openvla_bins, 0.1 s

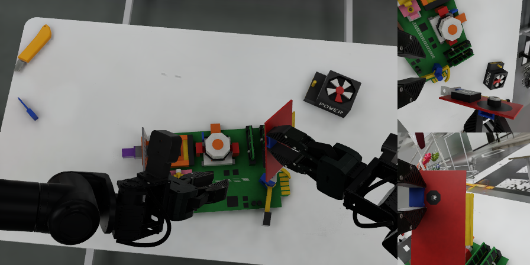R 148 16 936, -72 -39 58, 11 76 64, 30. L 34 102 983, 61 -10 79, 77 30 -56, 31. Camera 1158, 0 -31 -95

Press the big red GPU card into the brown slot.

124 128 129 117 124 135 45 128 128 128 128 128 128 76
